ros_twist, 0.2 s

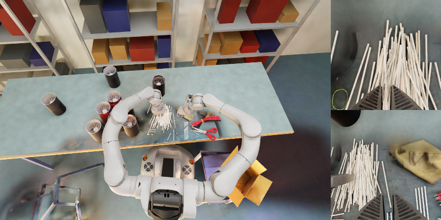R 554 -64 136, 21 25 -94, -1 -97 -26, 15. L 597 88 31, 12 -7 -99, -1 -100 7, 14. Camera -99 10 1364, 49 3 -87, 7 -100 1

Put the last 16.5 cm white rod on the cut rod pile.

right_twist: {linear: {x: 0.000, y: 0.000, z: 0.000}, angular: {x: 0.00, y: 0.00, z: 0.00}}
right_gripper: {position: 0.016}
left_twist: {linear: {x: 0.002, y: 0.005, z: 0.003}, angular: {x: 0.01, y: 0.03, z: -0.03}}
left_gripper: {position: 0.016}
